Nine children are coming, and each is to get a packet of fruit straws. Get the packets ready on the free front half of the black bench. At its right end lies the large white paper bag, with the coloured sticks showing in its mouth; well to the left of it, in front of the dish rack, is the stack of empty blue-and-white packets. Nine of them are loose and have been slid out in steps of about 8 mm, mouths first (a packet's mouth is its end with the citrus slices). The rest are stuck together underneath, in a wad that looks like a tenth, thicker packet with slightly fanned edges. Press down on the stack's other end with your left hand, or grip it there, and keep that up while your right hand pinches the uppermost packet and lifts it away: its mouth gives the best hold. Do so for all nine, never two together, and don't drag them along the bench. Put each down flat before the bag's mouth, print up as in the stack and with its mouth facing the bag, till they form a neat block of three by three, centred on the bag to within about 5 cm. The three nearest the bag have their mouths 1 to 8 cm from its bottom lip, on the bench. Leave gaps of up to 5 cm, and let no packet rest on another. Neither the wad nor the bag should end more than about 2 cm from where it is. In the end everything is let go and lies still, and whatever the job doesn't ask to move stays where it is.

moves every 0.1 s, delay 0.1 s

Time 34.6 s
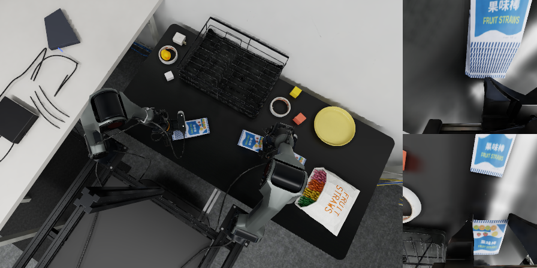C578 R579758288499600497461497408072 L471768305507600501516500401000

R537507495501509500500 L502502500
R526507496500506500500 L502502501
R519511497500505500500 L502502501
R515514498500503501500 L502502501
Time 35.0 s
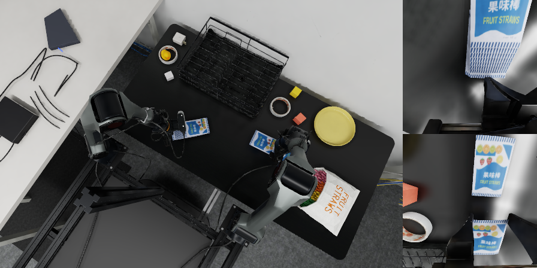C578 R588759286499600498454498411072 L471768305507600501516500401000

R514515499500503501500 L502502501
R513513501 L502502501
R511511503501502499500 L502502501
R507511504 L502502500
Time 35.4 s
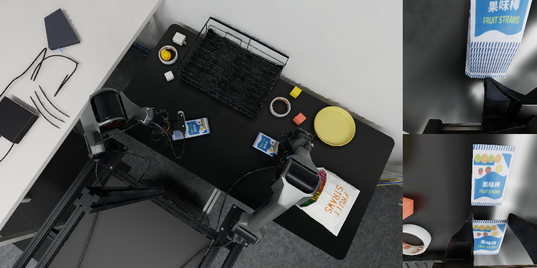C578 R592763283498600496451496413072 L471768305507600501516500401000

R505512504 L502502500
R504513504 L502502501
R504513504 L502502501
R504512504 L502502501
